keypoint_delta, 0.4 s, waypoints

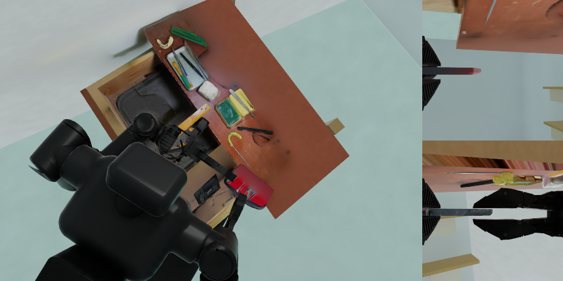R 98 1282 -86, 40 -3 91, 7 -100 -7, 9. L 62 1272 -15, 81 10 -58, 7 -100 -7, 17. Camera 1539, 0 100 8, 100 0 0

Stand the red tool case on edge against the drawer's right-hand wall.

R500500500501490499500508500 L461493531503479499500524504
